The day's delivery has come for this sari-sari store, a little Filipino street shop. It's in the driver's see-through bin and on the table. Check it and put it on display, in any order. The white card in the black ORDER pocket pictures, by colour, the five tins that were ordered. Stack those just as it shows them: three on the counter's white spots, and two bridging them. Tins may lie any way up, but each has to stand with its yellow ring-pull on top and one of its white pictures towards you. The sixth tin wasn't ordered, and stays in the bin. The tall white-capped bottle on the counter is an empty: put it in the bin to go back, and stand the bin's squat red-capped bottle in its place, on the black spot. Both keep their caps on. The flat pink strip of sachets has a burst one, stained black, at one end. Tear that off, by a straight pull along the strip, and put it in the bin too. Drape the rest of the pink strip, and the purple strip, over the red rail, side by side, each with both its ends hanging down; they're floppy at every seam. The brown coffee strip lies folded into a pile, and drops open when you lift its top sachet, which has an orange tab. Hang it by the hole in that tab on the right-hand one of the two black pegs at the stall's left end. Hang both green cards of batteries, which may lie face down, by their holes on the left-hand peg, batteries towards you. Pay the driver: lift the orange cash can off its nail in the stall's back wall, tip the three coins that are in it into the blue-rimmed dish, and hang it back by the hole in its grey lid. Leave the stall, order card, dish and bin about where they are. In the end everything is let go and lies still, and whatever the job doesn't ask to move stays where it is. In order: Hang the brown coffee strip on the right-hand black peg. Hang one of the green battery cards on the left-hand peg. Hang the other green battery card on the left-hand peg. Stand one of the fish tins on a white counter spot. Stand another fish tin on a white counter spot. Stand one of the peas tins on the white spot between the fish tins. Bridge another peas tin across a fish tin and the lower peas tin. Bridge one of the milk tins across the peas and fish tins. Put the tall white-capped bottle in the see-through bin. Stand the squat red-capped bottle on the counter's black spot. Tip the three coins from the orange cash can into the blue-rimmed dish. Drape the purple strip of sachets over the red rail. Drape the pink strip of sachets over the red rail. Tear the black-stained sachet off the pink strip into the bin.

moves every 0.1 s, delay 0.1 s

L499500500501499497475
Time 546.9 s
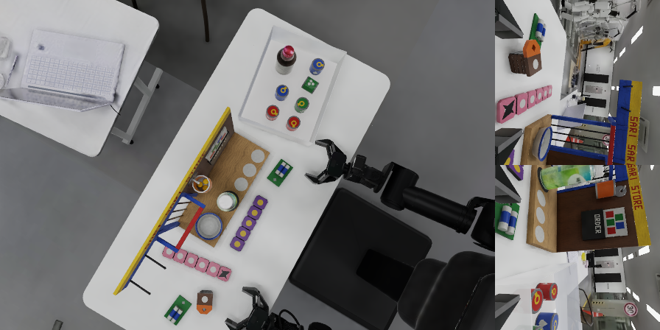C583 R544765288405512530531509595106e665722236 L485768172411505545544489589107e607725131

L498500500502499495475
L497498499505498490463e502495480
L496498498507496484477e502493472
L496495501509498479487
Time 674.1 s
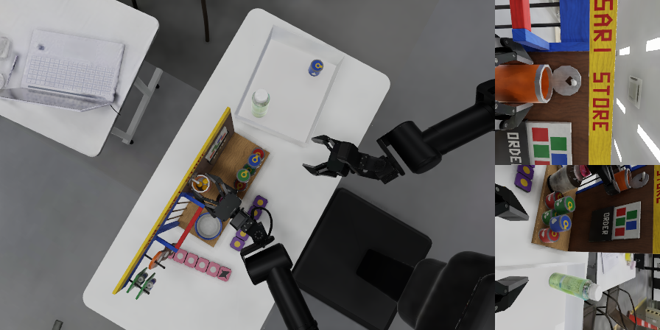C583 R543742288422556526532501595074e663688308 L465733265423499564564500577049e549716157

hold
L501499500
hold
L503497499
L504496497
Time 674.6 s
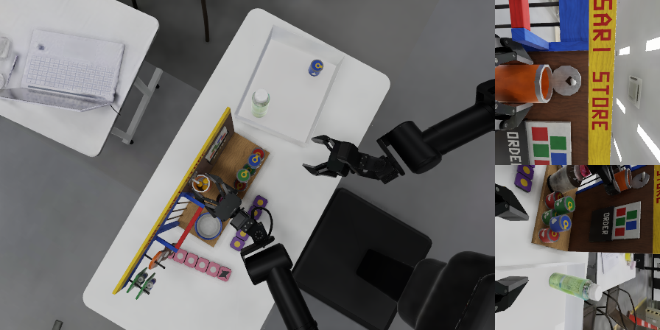C583 R543742288422556526532501595074e663688308 L466732265423499564564500577049e549716156

L507497496e494498489
L508498494e494498487
L509496495
L510496495
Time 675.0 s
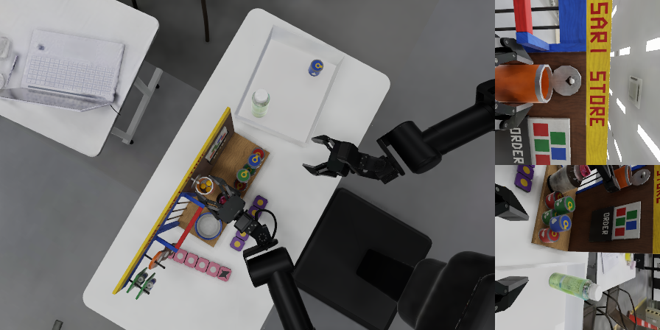C583 R543742288422556526532501595074e663688308 L468730263423499564564500577049e548716152

L510500494
L510501494
L514499487494499501490
L518497480487498503490
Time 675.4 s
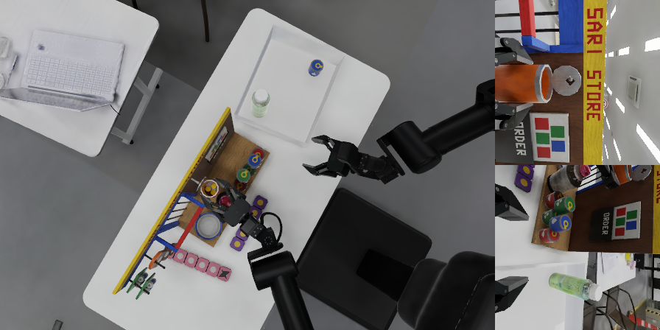C583 R543742288422556526532501595074e663688308 L473731260423502563563503577049e548716145

L519496469480497506490
L518500462475496508490
L509507460474496509490
L501514461474496508490
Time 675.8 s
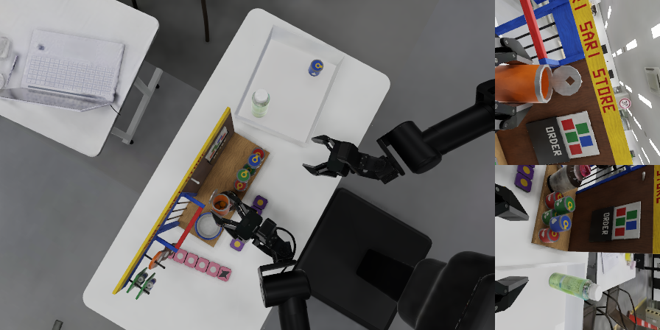C583 R543742288422556526532501595074e663688308 L479733245418516556557535574049e544713133

L492520463474495508490
L487521467474495509490
L484525470474496509490
L482525472474496508490
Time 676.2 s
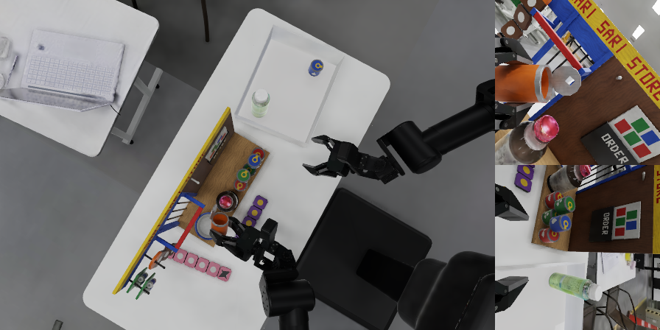C583 R543742288422556526532501595074e663688308 L476744231413526541547567557049e541709130

L481528472473495508490
L481528475473495509490
L484530478474495508490
L486531478474495508490
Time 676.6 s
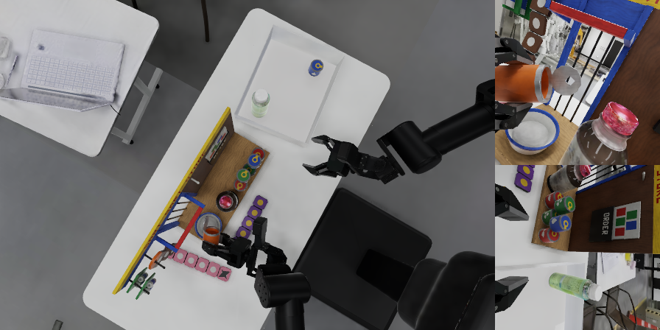C583 R543742288422556526532501595074e663688308 L468757219407530523535589528049e538708135

L492518488477499507490
L496505499479503505490
L496496506481505505490
L496493508482506505490
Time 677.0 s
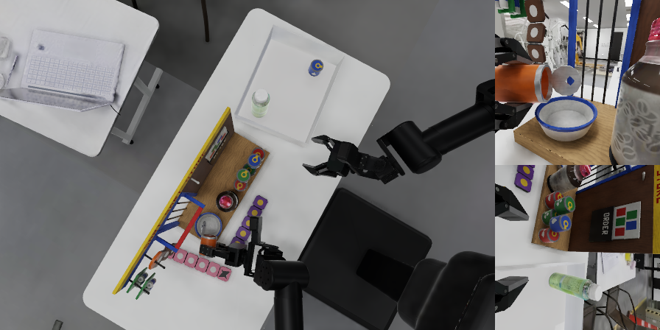C583 R543742288422556526532501595074e663688308 L466763215405529514529596496049e535706144

L497494509482506505490
L497494509482506505490
L498494509482507504490
L497493510482507505490
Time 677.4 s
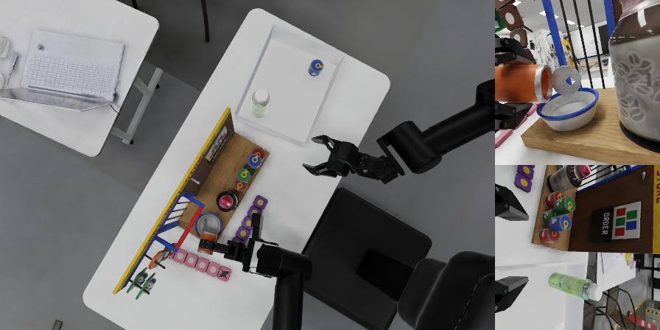C583 R543742288422556526532501595074e663688308 L466763217406530515524592468049e531701152

L496491510482506505490
L498490511482506505490
L498488510485506505490
L498489509487505504490
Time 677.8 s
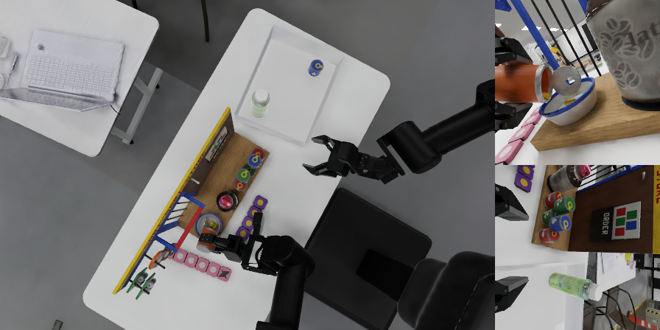C583 R543742288422556526532501595074e663688308 L465761220405529515516581444049e528694161

L498491506491503503490
L498491507495503502490
L498493504498502502490
L500497502
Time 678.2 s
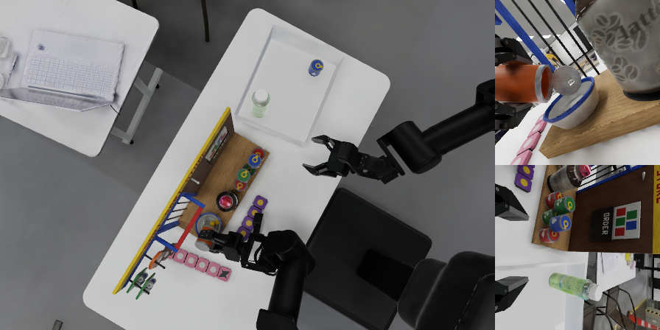C583 R543742288422556526532501595074e663688308 L464759221405528515512576436049e526689166

L501499502
L501500501
L501499501
hold
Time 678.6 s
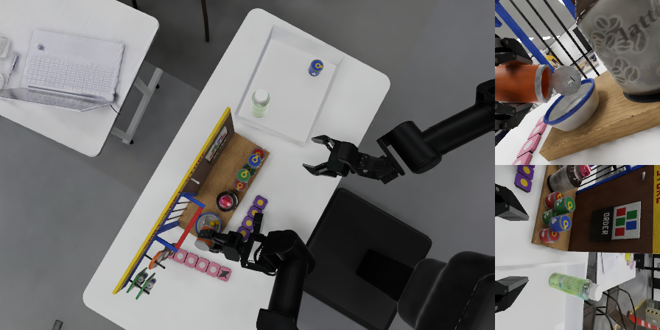C583 R543742288422556526532501595074e663688308 L465759221405528515512576436049e526689166

hold
hold
L500497501502500499490
L500496502505500498490
L500491502511499495490
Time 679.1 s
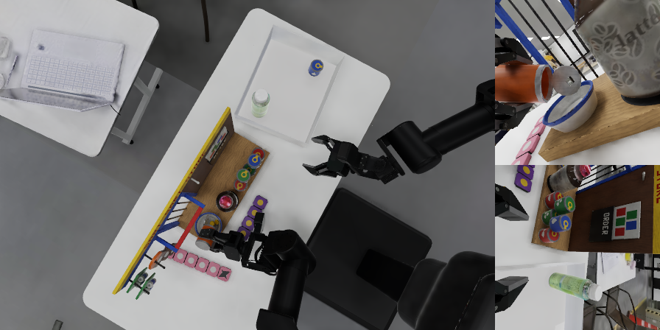C583 R543742288422556526532501595074e663688308 L465758223406528517512578439049e525688164

L501488503515499493490
L502484505520499491490
L504482506524499490490
L505481507525499490490
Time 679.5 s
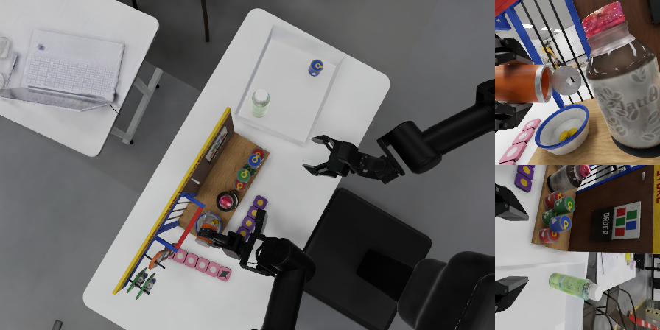C583 R543742288422556526532501595074e663688308 L466750226409532526521590463049e522687154

L506482507525499489490
L507483509526499489490e500501469
L507483510526499489490e502503472
L508484512525499489490
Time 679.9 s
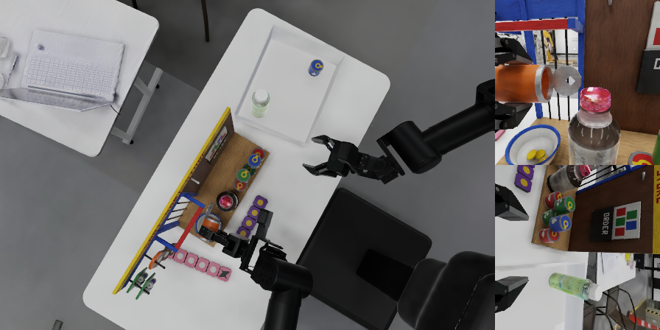C583 R543742288422556526532501595074e663688308 L469742232414533539536593499049e523689141

L509486512525499489490
L510489513526499489490
L510489513526499489490
L510492515525499489490
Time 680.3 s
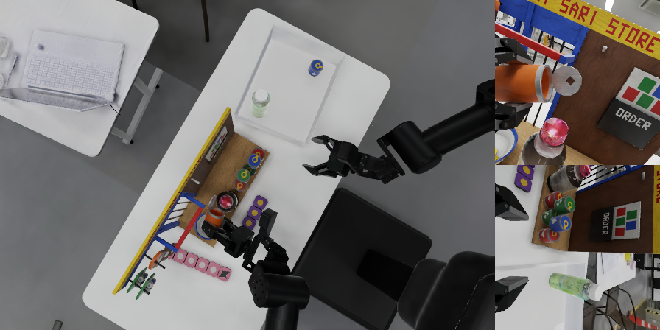C583 R543742288422556526532501595074e663688308 L473736239419529551549580533049e526693134

L509493516525499489490
L508495517525500489490
L508496519525500489490
L505499521525499489490e519525507
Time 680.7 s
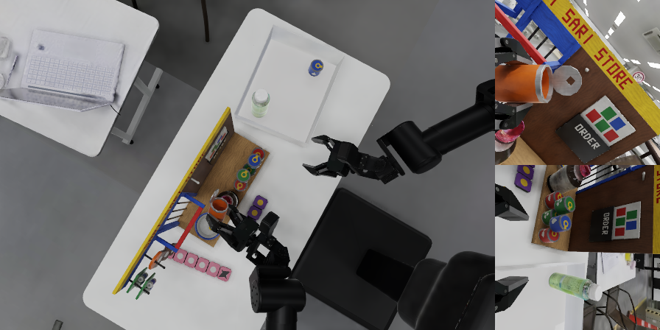C583 R543742288422556526532501595074e663688308 L477731247422519560559555559049e531700133

L503500522525499489490e521527512
L499502521524500488490
L494502520524500489490
L491502515521499491490
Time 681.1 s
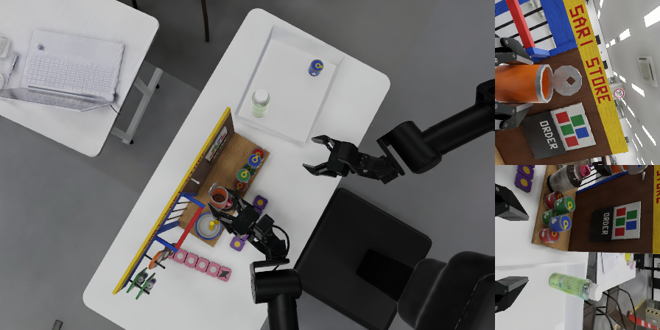C583 R543742288422556526532501595074e663688308 L476729256425506565565520573049e538708138

L491505512517499492490
L493504507511499494490
L495502504507499496490
L497500502504500498490
